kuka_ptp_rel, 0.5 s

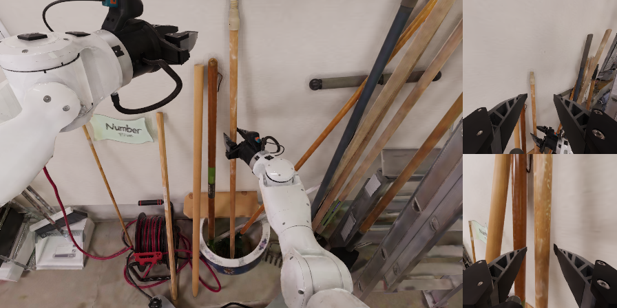R joints -52 -97 100 -38 -12 -5 27, 713 -57 837, 88 45 -14, 44 -89 -10, 51. L joints 4 -41 -35 -105 -108 41 29, 551 50 1290, 79 -58 -21, -58 -81 7, 51. Camera 67 7 1551, 62 -6 -78, -9 -100 0

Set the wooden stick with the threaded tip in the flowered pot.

R: PTP_REL {A1 -21.56, A2 -0.11, A3 0.90, A4 -35.42, A5 0.74, A6 13.09, A7 7.74}
R: GRIP(52.2)
L: GRIP(51.6)
